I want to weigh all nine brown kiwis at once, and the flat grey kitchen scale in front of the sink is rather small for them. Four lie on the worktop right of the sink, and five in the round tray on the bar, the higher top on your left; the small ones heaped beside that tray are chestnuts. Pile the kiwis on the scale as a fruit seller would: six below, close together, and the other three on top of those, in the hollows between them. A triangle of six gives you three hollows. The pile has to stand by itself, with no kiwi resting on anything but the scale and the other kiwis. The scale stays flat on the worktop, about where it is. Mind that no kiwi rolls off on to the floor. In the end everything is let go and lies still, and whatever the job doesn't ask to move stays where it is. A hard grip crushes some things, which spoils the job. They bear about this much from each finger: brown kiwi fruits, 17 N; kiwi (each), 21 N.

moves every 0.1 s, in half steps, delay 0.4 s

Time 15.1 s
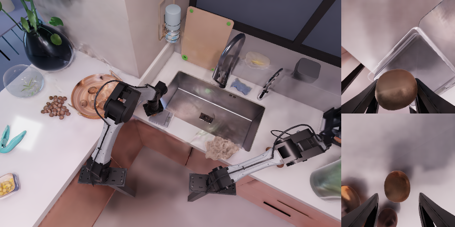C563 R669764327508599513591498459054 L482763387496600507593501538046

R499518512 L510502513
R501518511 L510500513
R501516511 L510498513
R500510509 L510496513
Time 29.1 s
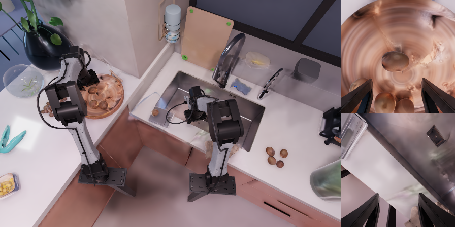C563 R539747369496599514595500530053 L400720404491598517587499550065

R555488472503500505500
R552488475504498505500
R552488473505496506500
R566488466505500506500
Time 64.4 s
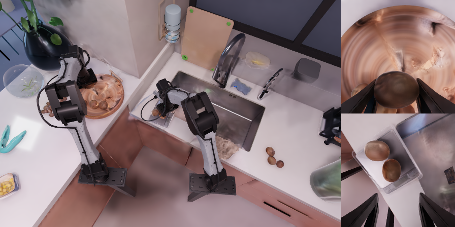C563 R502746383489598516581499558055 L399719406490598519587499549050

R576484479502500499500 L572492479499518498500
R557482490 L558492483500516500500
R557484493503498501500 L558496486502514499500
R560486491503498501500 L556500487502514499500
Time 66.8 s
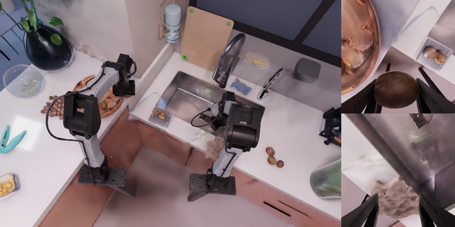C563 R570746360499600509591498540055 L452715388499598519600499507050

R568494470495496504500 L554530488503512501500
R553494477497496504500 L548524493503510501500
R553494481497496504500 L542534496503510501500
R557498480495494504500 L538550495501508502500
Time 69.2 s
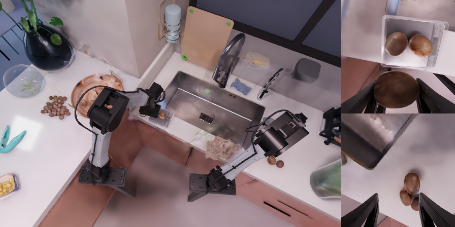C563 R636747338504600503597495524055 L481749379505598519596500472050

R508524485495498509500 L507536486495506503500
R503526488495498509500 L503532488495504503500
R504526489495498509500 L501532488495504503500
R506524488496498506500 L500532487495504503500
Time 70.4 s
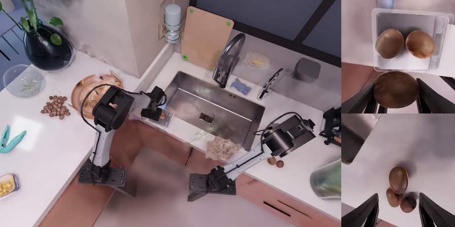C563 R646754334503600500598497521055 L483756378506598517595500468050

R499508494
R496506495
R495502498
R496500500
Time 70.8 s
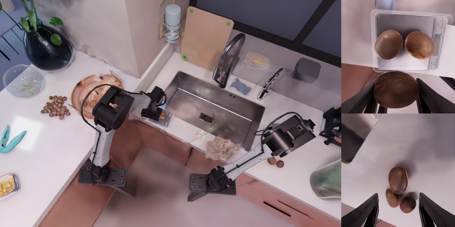C563 R647754334503600500598497522055 L483756378506598518595500467050

hold
hold
hold
hold
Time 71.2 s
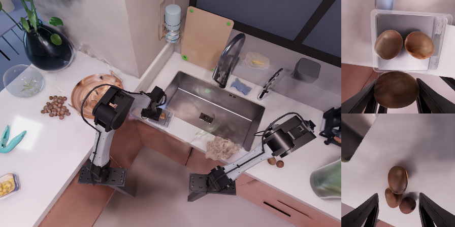C563 R647755333502600499597499523055 L483756378506598518595500467050

hold
R499518498 L509512500
R500534496 L517524499
R502550495 L521534501
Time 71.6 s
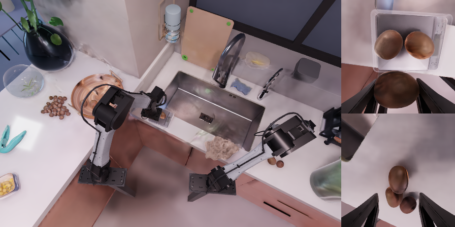C563 R647755333501600499597499523055 L483756378506598518595500467050

R503556492 L520536504
R501548493 L514526511
R500540496 L511518515504496498500
R502532499 L510514515505494497500
R500528500 L509514514504496498500
R497528499 L505514511
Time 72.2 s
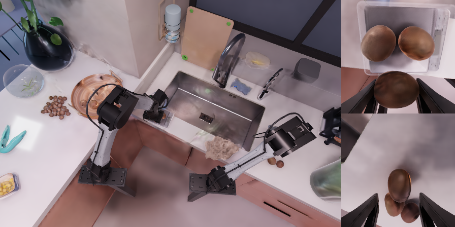C563 R647761332500600498597501523055 L485761376505599516594500465050

R496524497 L504512509
R496522497 L504510509
R495524498 L504510509
R494524496 L504510509
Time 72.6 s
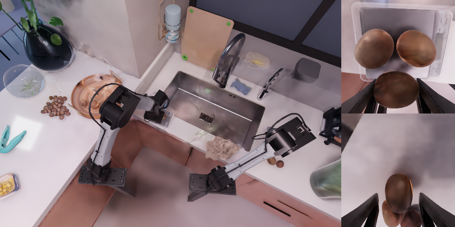C563 R647765332500600498597500523055 L486763377506599516594500466050

R494520496 L503508507
R494514496 L503504507
R494510496 L503502507
R494508496 L503502507
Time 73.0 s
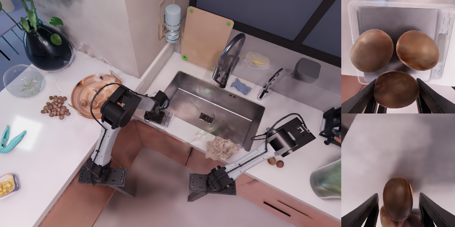C563 R647768332501600499597500523055 L486765377506599516594500466050

R494508496 L503502507
R497504499 L501502506
L500500504
hold
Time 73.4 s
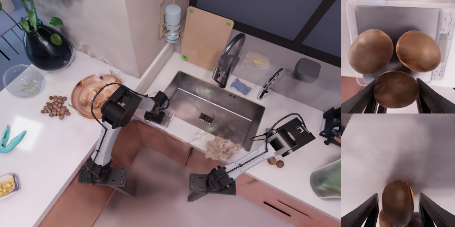C563 R647769332501600499597500523055 L486766377506599516594500466050

hold
hold
hold
R499500498500502500495 L498500501500500500514
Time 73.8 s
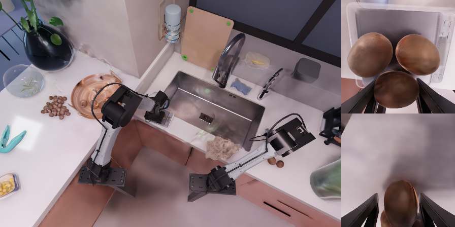C563 R647770332501600499597500523055 L487766378506598517594500467050

R499500498500502500495 L498500501500500500512
R500500500500502500495 L500500500500500500507
R500500500500502500495
R501498502500502500495
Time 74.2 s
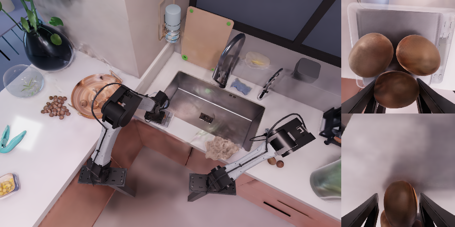C563 R647770332501600499597500523054 L487766378506598517594500467052

R501498502500502500495
R501498502500500500495
R501498502500500500495
R501498502500500500495
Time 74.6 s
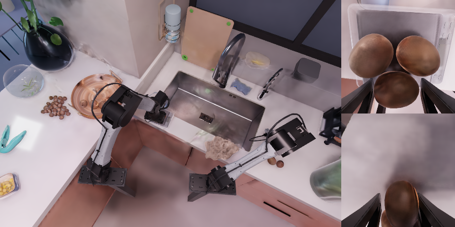C563 R647770332500600499597500523047 L487766378506598517594500467062

R501498502500500500495
R501498502500500500495
R500498500500500500495
R500498500500500500495
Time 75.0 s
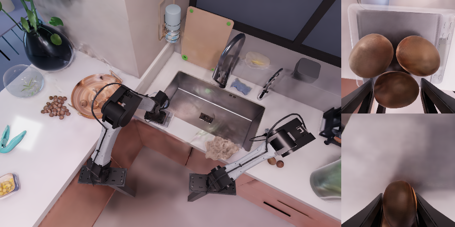C563 R647770332501600499597499523041 L487766378506598517594500467062

R501498502500500500495
R506486504501500497507 L502488504504500498500
R512474506502502495500 L506474508505500497500
R513458505502502495500 L505456506505500497500
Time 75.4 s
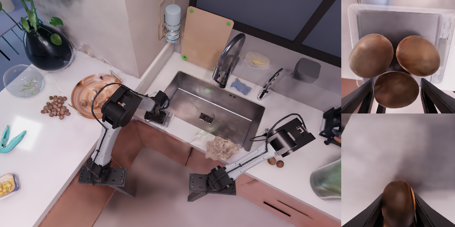C563 R647770332501600499597499523037 L487766378506598517594500467062

R512440506504500494500 L504440505505500496500
R510414506504500494500 L497410504505500496495
R511390510505500491500 L492388502505498496495
R486368518507496492500 L469368499502498499495
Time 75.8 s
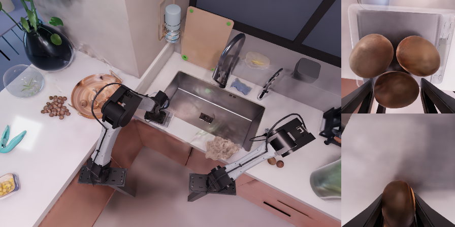C563 R647770332501600499597500523037 L487766378506598517594500467062

R460360523511494495500 L448358498496498502500
R432388524511494499500 L435372498493498503500
R414422528510492502500 L433386499491498504500
R406454527509494505500 L438402490491502504500
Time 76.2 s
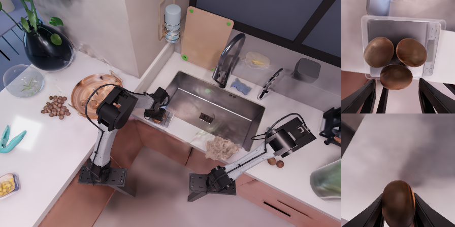C563 R646763332501600499597500522037 L487755379507598520594499467057

R431472517506496504500 L454430482490504502500
R437472521508498498500 L448434483490504502500
R441468526511498495500 L439434487491504500500
R429468532513496494500 L426426493493504499500
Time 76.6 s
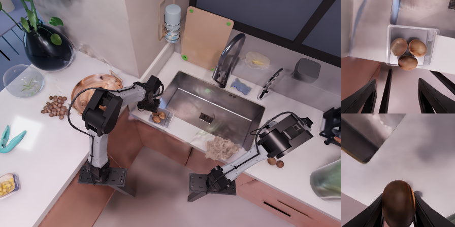C563 R637748335501600504597498526037 L479737382506598520596500471056

R449468533513496494500 L442432494
R452472534514498493500 L442440494497506499500
R447476532514500493500 L435448493497506499500
R430478531513498494500 L421452493495506498500
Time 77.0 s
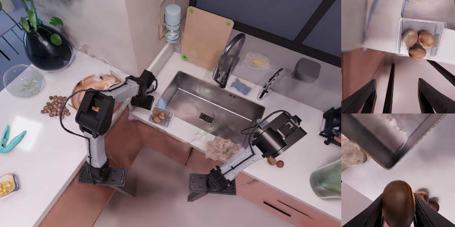C563 R624747336496600504596502528037 L471730381503599515596501472056

R445476533513498494500 L434454496
R448476536514498493500 L434458496498506496500
R447478534514500493500 L434462496498508496500
R431478533515500495500 L422464495498508496500
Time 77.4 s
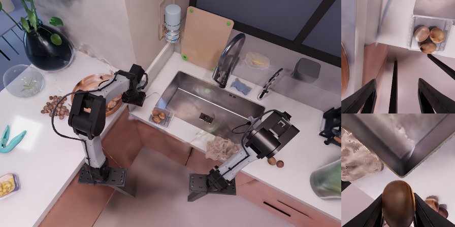C563 R613746339496600506595502531037 L460724381502599512596502473056

R446478530514500496500 L435464498499506498500
R447480532515500495500 L437464497501506497500
R446480535515500495500 L435464498501508497500
R430482535516500497500 L424464498501508497500
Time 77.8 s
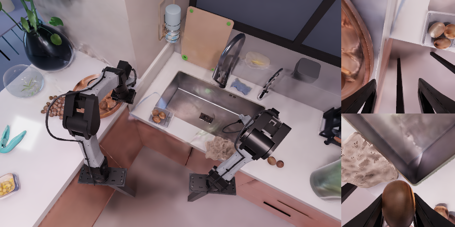C563 R602745343495600508594502534037 L448722382501599510597502474056

R445480533514500498500 L435466498501506497500
R445480533514502498500 L437468497501506497500
R443482534514502498500 L436472495498508496500
R428482534516500497500 L423474497496508497500
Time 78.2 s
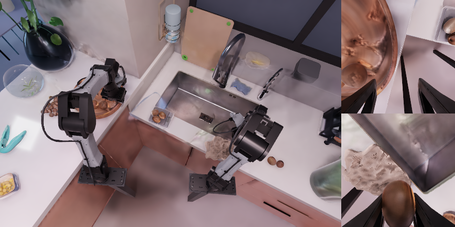C563 R591744346494599510593502536037 L436720383500600508597502475056

R443482529514500498500 L437480497496506497500
R445482533517502499500 L437488494494506496500
R442482536517504499500 L436496491492508497500
R429482538517502499500 L424494494492508497500
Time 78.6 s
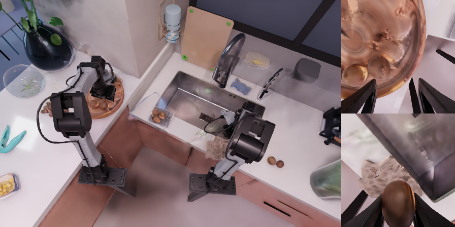C563 R580744349493599512592502538037 L424717384499600509597503476056

R443482534515500499500 L437494492494506496500
R446480535517504499500 L437496492492506497500
R441482535517504499500 L437500492492508497500
R425480538518502500500 L424502494492506497500
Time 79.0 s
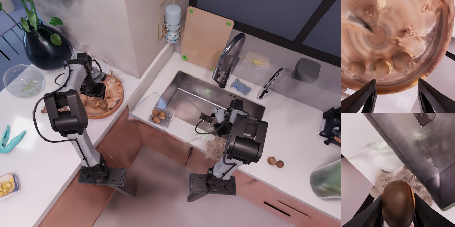C563 R569743352492599514591502541037 L412715385499600508597503477056

R445482533517502499500 L438502492492504497500
R448480536517504499500 L456510487492506497500
R444480540519504498500 L473518489494508496500
R428480545519502498500 L476526491494506496500
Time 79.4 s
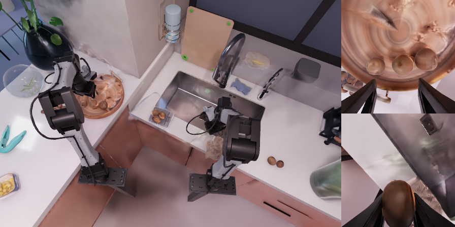C563 R558743354490598516590503543037 L401715387498600506597503477056

R445480542519502498500 L479522492496504497500
R448480549520504500500 L484512494
R443482552520504500500 L492502497
R427482557520502500500
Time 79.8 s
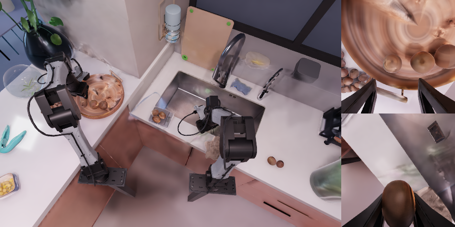C563 R546743356488598517589503545037 L392717386498600503597503477056

R440482551518502500500 L500498496
R443480552518504500500 L500498496
R439482553519504502500 L499500494
R425482556521502501500 L499500494
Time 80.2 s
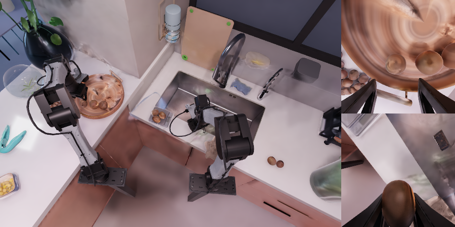C563 R536742358487597519588503547037 L391719386499600502597502477056

R437482550519500502500 L499500494
R437486550519502502500 L502500495
R434490553520502504500 L503500496
R418494556521502503500 L504500498
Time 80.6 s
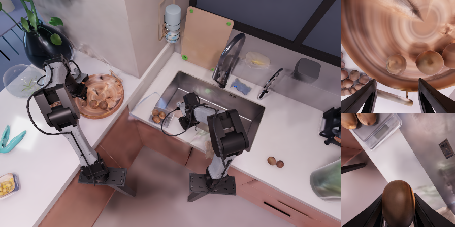C563 R525742362486597521587502549037 L390719386498600502597502476056

R433490550521500503500 L504498498
R444502549522502505500
R456512547520502506500
R456522547520502506500 L501496502
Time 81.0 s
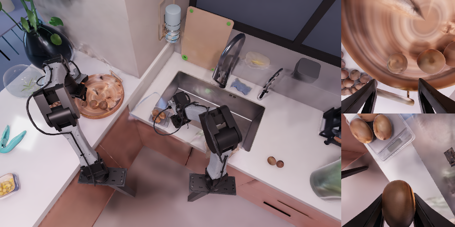C563 R515743365484596522586502551037 L390720385499600502597502476056

R455518546520500506500 L501496502
R458504547522500505500 L501496502
R463496548523500507500 L499496503
R471494547523502507500 L500496500
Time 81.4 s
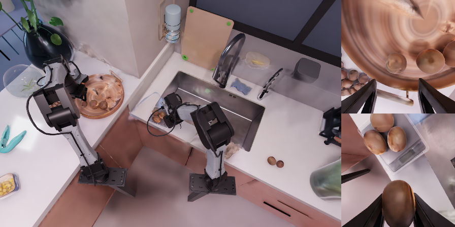C563 R507747367483596524585503553037 L390720385499600501597501476056

R478498542520502506500 L501496502
R480500538520502504500 L501496502
R481500535517500503500 L500496500
R482500533517500503500 L500496500
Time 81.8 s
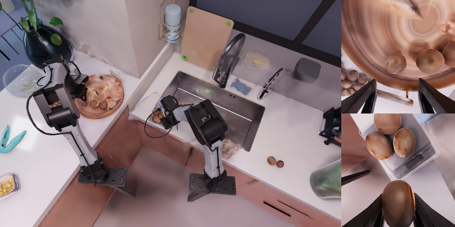C563 R503752368481595525584503554037 L390720385499600501597501476056

R482498533517500503500 L500496500
R482492533517500503500
R484488532517500503500
R486484531517500503500
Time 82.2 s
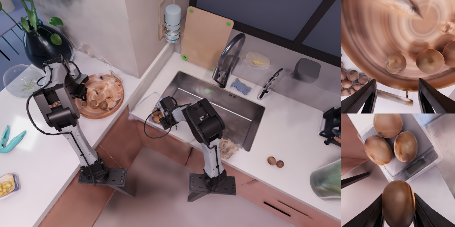C563 R501755369480595526584503554037 L390720385499600501597501476056

R486482531517500503500
R488484530517502503500
R489484527516502501500
R491486524514500502500
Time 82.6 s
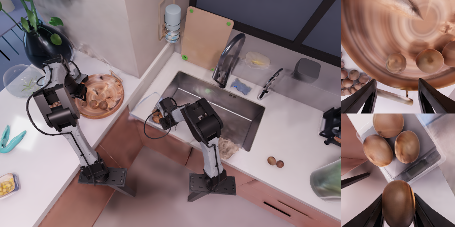C563 R501757369480594526584503554037 L390719385499600502597501476056

R494490516509500500500
R499492512
R500494504
R499496503
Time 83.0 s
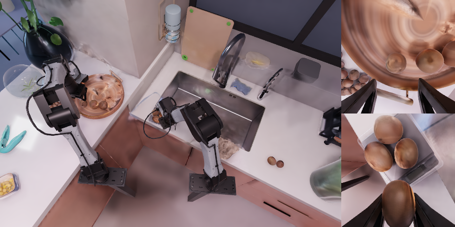C563 R500756371479593530584501554037 L390719385499600502597501476056

R499496503
R498496501
R498496501
R498496501
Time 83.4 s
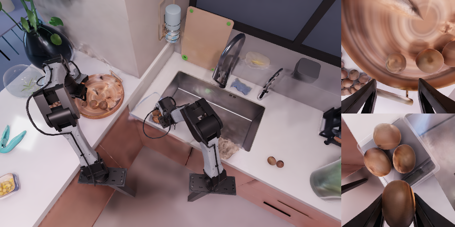C563 R499755373480592533584499554037 L390719385499600502597501476056

R498496501
R498496501
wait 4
R496512497 L498516501
R492528497 L498534501
R490538498 L496548502
R491546500 L495552504
R497544499 L494546510
R499538503 L494544510
R498532505 L493542508
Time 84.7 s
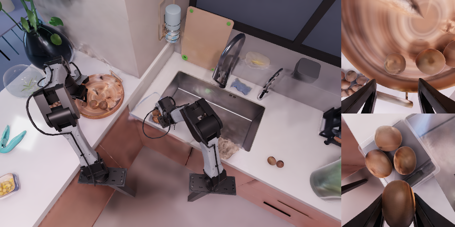C563 R498755373479592533584499554037 L391722384500600501597501476056

R498530505 L495544504
R501530502 L496546502
R502528499 L496542500495500498500
R502526499 L497544499494500496500
